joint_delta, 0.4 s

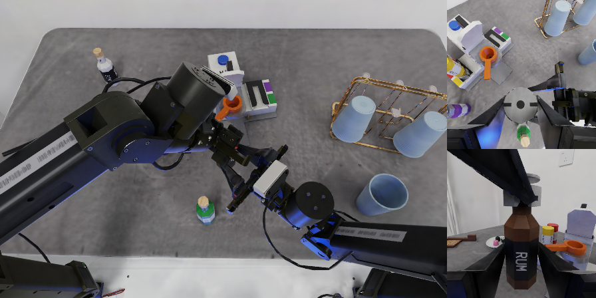R joints 51 82 20 68 2 -2, 256 -1 205, 65 76 6, 76 -65 0, 40. L joints -52 87 94 -58 -6 -12, 260 7 275, 44 -42 -80, -62 -78 6, 39. Camera -1 -3 726, 46 2 -89, 2 -100 -1

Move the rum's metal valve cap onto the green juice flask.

R500504492475496506460 L500498502503497499461
